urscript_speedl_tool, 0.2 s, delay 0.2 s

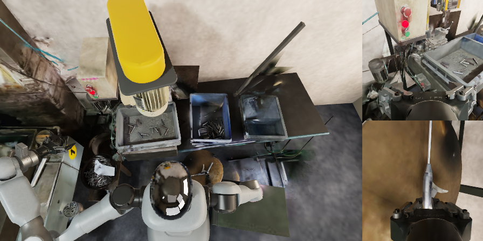R 208 1674 363, -3 70 72, -12 -71 69, 19. L -620 954 396, 40 57 72, 88 0 -48, 102. Camera 1233, 0 88 47, 100 0 0

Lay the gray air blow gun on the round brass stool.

speedl(in_tool([0.000, -0.001, -0.002, 0.00, 0.00, 0.00]), a=5) # right
rq_move(255) # right
speedl(in_tool([0.000, 0.000, 0.000, 0.00, 0.00, 0.00]), a=5) # left
rq_move(0) # left
